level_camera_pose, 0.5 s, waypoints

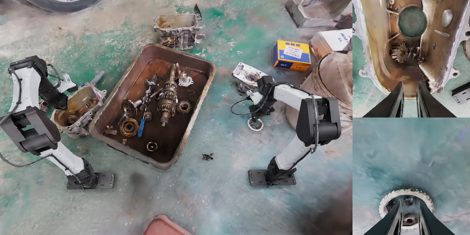R 398 893 474, 0 100 2, 94 -1 34, 22. L -498 749 449, 0 100 -1, 82 -1 -57, 18. Camera 928, 0 88 47, 100 0 0
R599723368500600502594499534022 L376687362500600499582499443018

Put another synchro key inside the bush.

R590714362498599512578494563032 L376687362500600499582499443017
